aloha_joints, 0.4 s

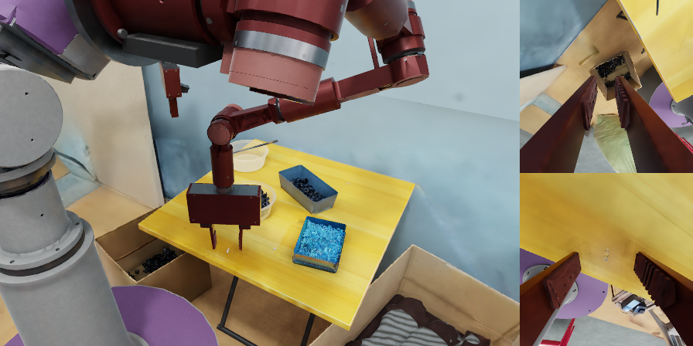R joints 22 88 -29 -99 59 68 80, 199 -116 30, 0 -1 -100, 50 -87 0, 57. L joints -29 53 -2 -104 -74 86 -29, 451 287 190, 0 1 -100, -62 -79 0, 18. Camera -318 -553 654, 70 47 -53, 55 -83 0
[-0.498, 0.926, -0.039, -1.819, -1.299, 1.495, -0.507, 0.20, 0.379, 1.542, -0.502, -1.725, 1.036, 1.184, 1.397, 0.62]

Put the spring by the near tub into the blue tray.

[-0.498, 0.926, -0.039, -1.819, -1.299, 1.495, -0.507, 0.21, 0.367, 1.541, -0.502, -1.717, 1.028, 1.183, 1.420, 0.28]
